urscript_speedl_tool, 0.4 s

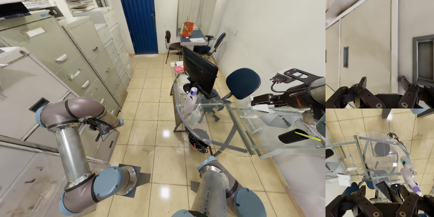R 433 339 257, 9 88 47, -99 1 16, 87. L -834 855 435, -82 57 4, -57 -82 3, 87. Camera 771, -4 80 59, 100 5 0

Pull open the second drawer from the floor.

speedl(in_tool([0.000, 0.000, 0.000, 0.00, 0.00, 0.00]), a=5) # right
rq_move(0) # right
speedl(in_tool([0.003, 0.030, -0.141, 0.00, 0.00, 0.00]), a=5) # left
rq_move(0) # left
